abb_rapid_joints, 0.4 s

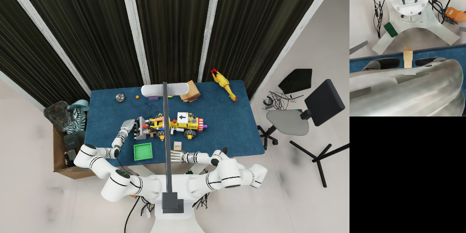R joints 3 -105 43 -120 63 30 118, 191 -19 66, -1 0 -100, 12 99 -1, 27, tips -6 90 122, -20 114 148, -18 82 83, -33 77 73, -53 77 67. L joints -40 -88 -3 -74 62 45 -9, 440 221 26, 3 -65 -76, 100 4 1, 17, tips -5 96 132, 14 111 157, 19 77 104, 39 77 99, 54 76 80. Camera -154 7 1356, 45 -3 -89, -6 -100 0
T_ROB_R: MoveAbsJ [2.7,-105.3,42.7,-119.8,63.5,29.9,117.8], vmax, fine, tool0;
T_ROB_R: g_MoveTo 26.6;
T_ROB_R: Set_thumb [-6.0,90.4,122.3];
T_ROB_R: Set_index [-19.7,114.2,147.8];
T_ROB_R: Set_middle [-18.0,82.2,82.6];
T_ROB_R: Set_ring [-32.6,77.3,73.1];
T_ROB_R: Set_little [-52.5,77.2,67.4];
T_ROB_L: MoveAbsJ [-39.7,-88.0,-2.9,-73.7,62.0,45.4,-9.4], vmax, fine, tool0;
T_ROB_L: g_MoveTo 16.7;
T_ROB_L: Set_thumb [-5.3,95.9,132.4];
T_ROB_L: Set_index [14.4,111.2,157.2];
T_ROB_L: Set_middle [19.5,76.8,104.5];
T_ROB_L: Set_ring [39.0,77.0,98.8];
T_ROB_L: Set_little [54.2,75.6,80.5];

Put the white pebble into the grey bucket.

T_ROB_R: g_MoveTo 31.9;
T_ROB_R: Set_thumb [-6.0,90.5,122.1];
T_ROB_R: Set_index [-19.7,114.0,147.7];
T_ROB_L: MoveAbsJ [-39.6,-88.9,-2.7,-72.3,62.8,45.4,-10.2], vmax, fine, tool0;
T_ROB_L: g_MoveTo 0.0;
T_ROB_L: Set_thumb [-5.2,95.7,132.7];
T_ROB_L: Set_index [14.4,111.0,157.2];
T_ROB_L: Set_ring [39.0,76.9,98.6];
